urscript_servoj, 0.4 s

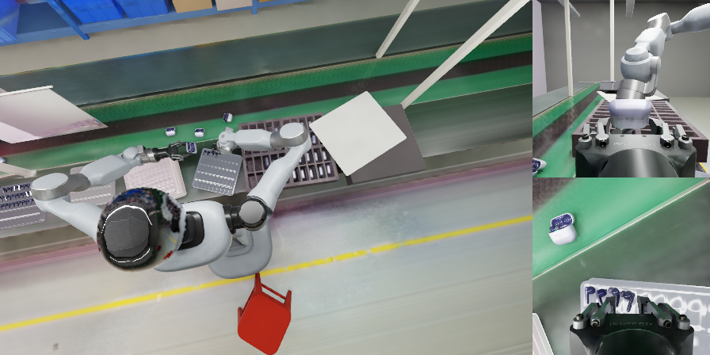R joints -163 -50 95 103 165 1 38, 453 -44 25, 21 37 -90, -36 -83 -42, 30. L joints 160 35 -78 -88 -86 -41 52, 420 45 209, 0 -100 -5, -100 0 0, 58. Camera -56 -256 1221, 24 -5 -97, -19 -98 0
servoj([-2.8525, -0.8772, 1.6525, 1.7958, 2.8721, 0.0137, 0.6580]) # right
rq_move(180) # right
servoj([2.7983, 0.6035, -1.3649, -1.5311, -1.5000, -0.7188, 0.9078]) # left
rq_move(109) # left

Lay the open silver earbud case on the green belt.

servoj([-2.7871, -0.7270, 1.6176, 1.9408, 2.6717, -0.0631, 0.5583]) # right
rq_move(181) # right
rq_move(136) # left
